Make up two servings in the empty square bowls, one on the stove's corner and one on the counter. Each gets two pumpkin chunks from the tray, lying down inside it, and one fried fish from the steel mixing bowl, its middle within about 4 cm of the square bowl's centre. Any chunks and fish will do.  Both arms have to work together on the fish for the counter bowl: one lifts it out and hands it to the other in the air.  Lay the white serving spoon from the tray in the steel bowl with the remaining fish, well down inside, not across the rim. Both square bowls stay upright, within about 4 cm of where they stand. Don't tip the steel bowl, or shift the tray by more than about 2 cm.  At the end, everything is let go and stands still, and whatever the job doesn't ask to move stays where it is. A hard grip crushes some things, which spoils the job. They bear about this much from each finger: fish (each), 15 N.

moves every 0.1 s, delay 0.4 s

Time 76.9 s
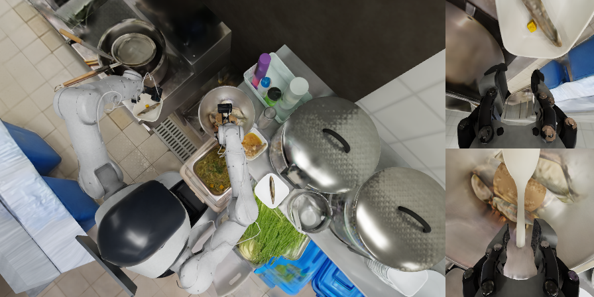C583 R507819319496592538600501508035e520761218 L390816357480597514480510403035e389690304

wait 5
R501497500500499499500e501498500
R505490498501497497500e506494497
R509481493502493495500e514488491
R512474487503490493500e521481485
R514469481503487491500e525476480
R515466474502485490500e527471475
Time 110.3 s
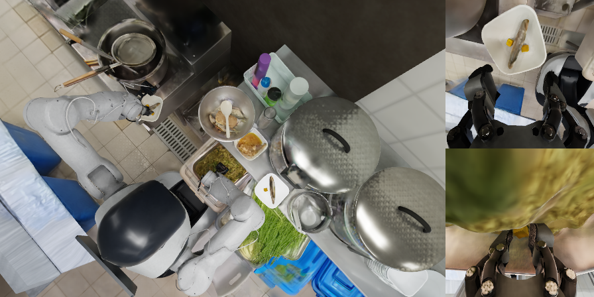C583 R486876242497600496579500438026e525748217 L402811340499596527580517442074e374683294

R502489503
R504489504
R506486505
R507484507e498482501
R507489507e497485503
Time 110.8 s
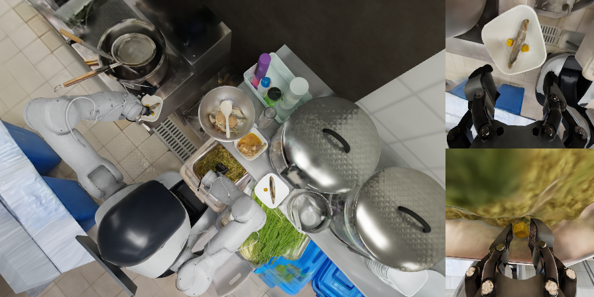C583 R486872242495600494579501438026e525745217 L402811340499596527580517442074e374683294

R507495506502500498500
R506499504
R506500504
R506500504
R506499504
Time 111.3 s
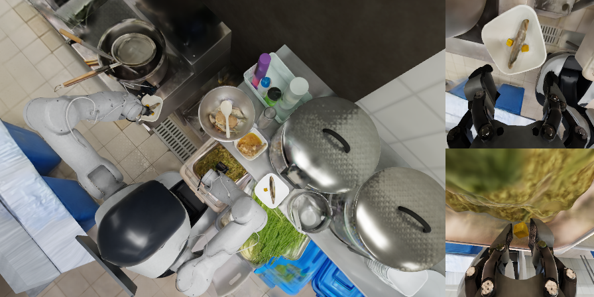C583 R486867242494600494579501438026e525739217 L402811340499596527580517442074e374683294

R505499504
R504500502
R502500501
R502500501
hold
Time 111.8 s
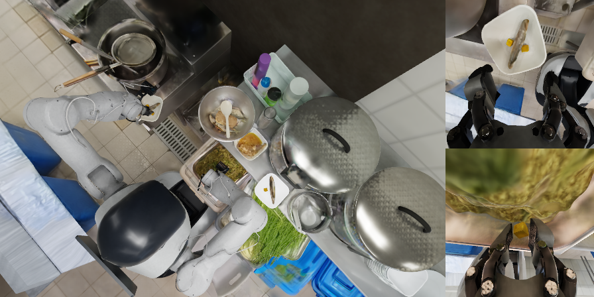C583 R486866243495600495578501438026e525739217 L402811340499596527580517442074e374683294

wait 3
R503497502e499496500
R510489505501497500500e500486499
R520477509503495499500e500472497
R529465510503493499500e499458493
R537456508503491498500e496449489
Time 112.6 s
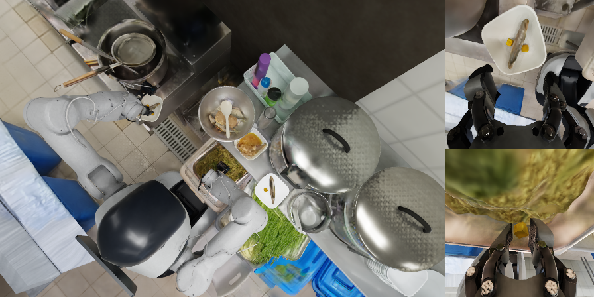C583 R487866243495600495578501438026e525737217 L402811340499596527580517442074e374683294

R541448505502490497500e493443484
R542442498500489496500e489440479
R542440492499489495500e485441475
R538441486498490495500e482446472
R533445482497492495500e481453471
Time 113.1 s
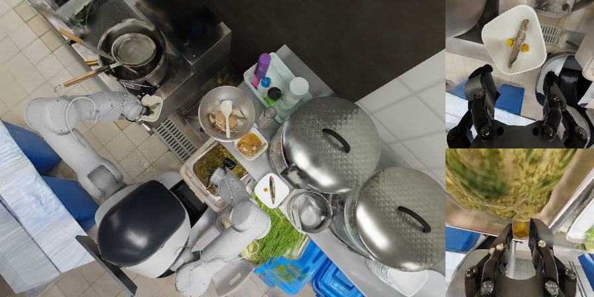C583 R500851247496600499585503448026e524721213 L402811340499596527580517442074e374683294

R527452481497493496500e481461473
R520463484498495497500e484472478
R512478489498497497500e490484486
R505491495e496494495
R500499498
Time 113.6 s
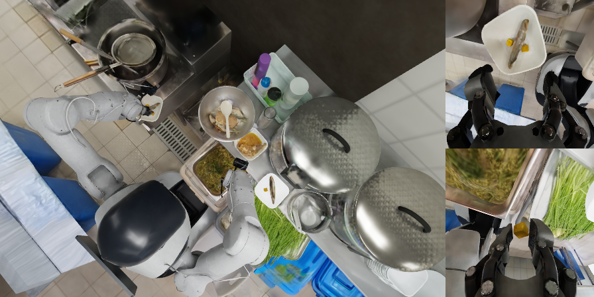C583 R516825242502600495593496463026e518696202 L402811340499596527580517442074e374683294

R499501499
R499501499
R499501499
R499501499
R499501499
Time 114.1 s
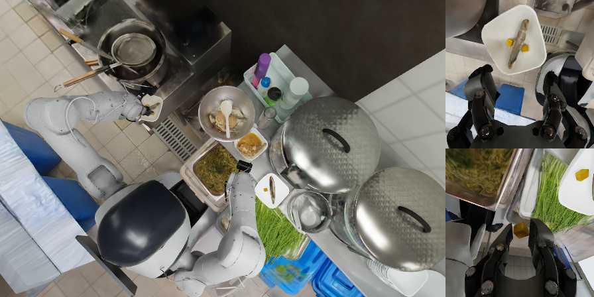C583 R522815238506600493594492468026e514689197 L402811340499596527580517442074e374683294

R499500499
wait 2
R508502501501498500500e502501500
R529506502502493498500e504504502
R554510502503487495500e506507504
R569511495501484494500e508510506
R571509485497483494500e508511506
R561506480495485495500e507509506
R539503484496491497500e504506504
R517501493499497499500e502503502
R504500500
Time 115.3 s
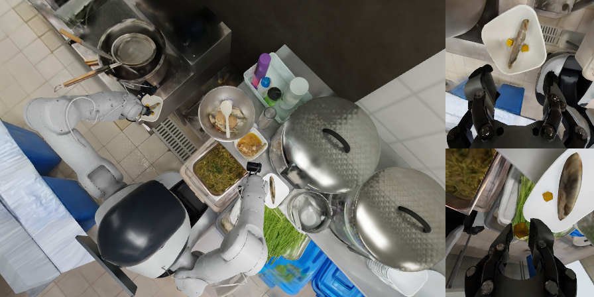C583 R544819237513599497599487490026e516691198 L402811340499596527580517442074e374683294

R501499502
hold
hold
hold
hold
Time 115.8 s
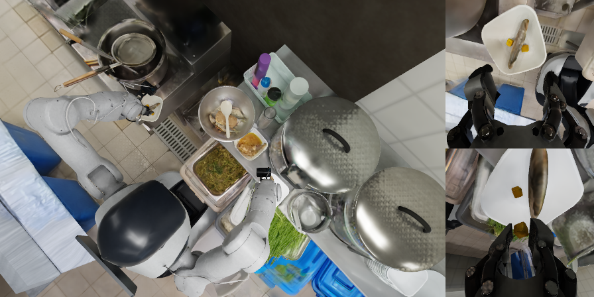C583 R557820231516598494599484502026e517694199 L402811340499596527580517442074e374683294

hold
R500506501
R500512501
R500516499499501500500
R500515499
R500515500
R500516500
R499511499
R499511498
R500513499
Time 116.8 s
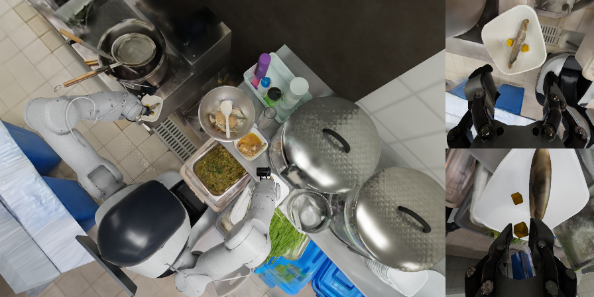C583 R557825232517598494599483501026e519697202 L402811340499596527580517442074e374683294

R500510498
R500504498
R501500499500500500514
R501500499500500500510
R501500499500500500506
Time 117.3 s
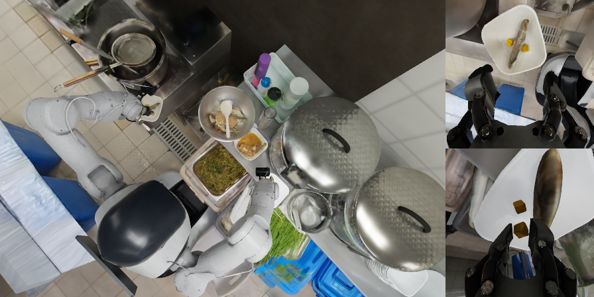C583 R557831232516598494599484501026e521701204 L402811340499596527580517442074e374683294

hold
hold
hold
hold
hold
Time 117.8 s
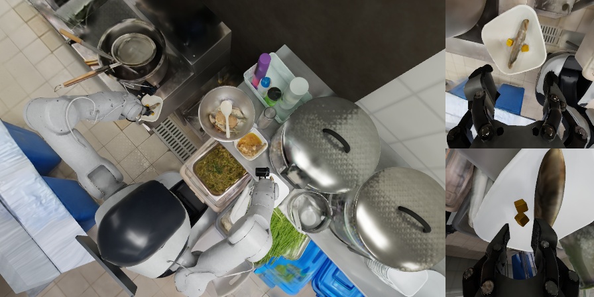C583 R557832232516598494599484501035e521701204 L402811340499596527580517442074e374683294

R500494500
R500488500
R500485500
R499485500
R499488500
R498487500500501500540
R498486499500501500540
R498485500500500500527
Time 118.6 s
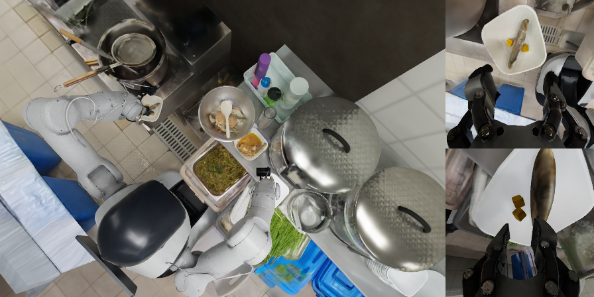C583 R558827232517598494599483502035e520699203 L402811340499596527580517442074e374683294

R498485500500500500507
R498485501
R498487501
R498487501
R498486500
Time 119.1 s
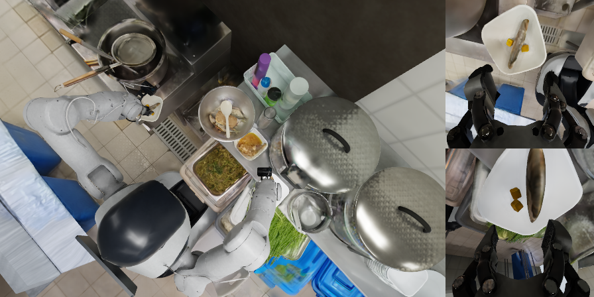C583 R558821232517598494599483501074e518695200 L402811340499596527580517442074e374683294

R498485501
R498485501
R498488500
R498494500
R497498500
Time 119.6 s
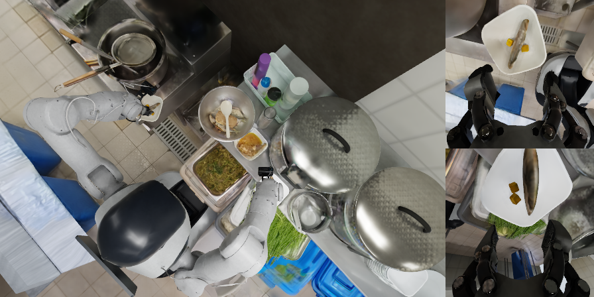C583 R558813232517598494599483501074e515691197 L402811340499596527580517442074e374683294

R497500500
R498500500
R498500500
R498500500
hold
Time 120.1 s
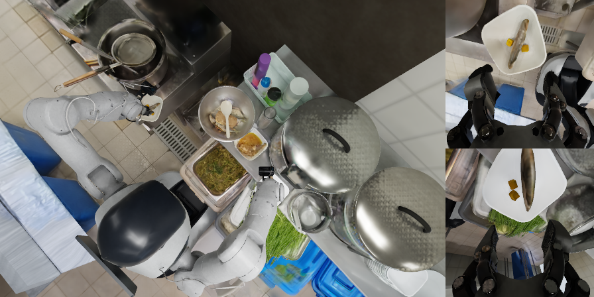C583 R558810232517598494598483501074e514688196 L402811340499596527580517442074e374683294

hold
hold
hold
hold
hold
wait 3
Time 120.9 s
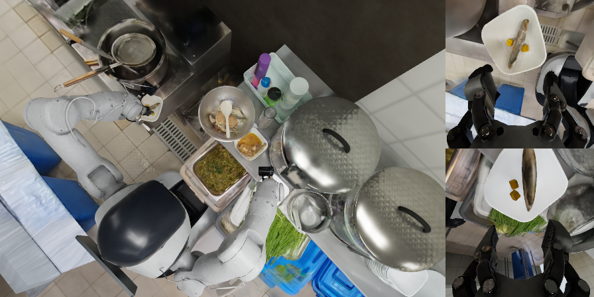C583 R557810232517598494599483501074e514688196 L402811340499596527580517442074e374683294

hold
hold
hold
hold
hold
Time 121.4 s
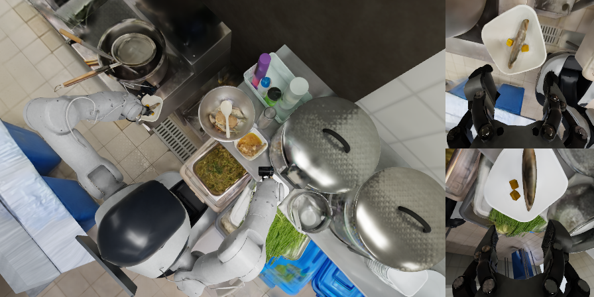C583 R557810232517598494599483501074e514688196 L402811340499596527580517442074e374683294

done
